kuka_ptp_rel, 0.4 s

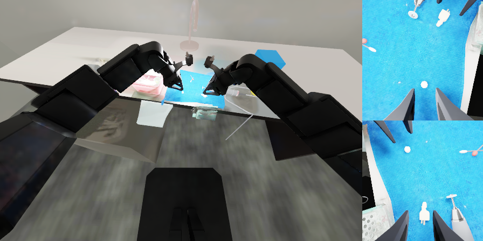R joints -45 34 46 -98 -62 19 71, 571 -92 44, 25 54 -80, 90 -44 -1, 28. L joints 59 -24 -58 79 67 -39 -73, 595 27 45, 6 -51 -86, -99 -11 0, 24. Torso joints 120. Base. Camera 219 25 376, 50 0 -86, 0 -100 0

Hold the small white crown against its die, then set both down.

R: PTP_REL {A1 -0.97, A2 0.40, A3 3.07, A4 0.38, A5 0.27, A6 -1.21, A7 -1.35}
R: GRIP(29.6)
L: PTP_REL {A1 1.98, A2 0.82, A3 -4.44, A4 -1.51, A5 0.00, A6 -0.19, A7 2.63}
L: GRIP(25.1)
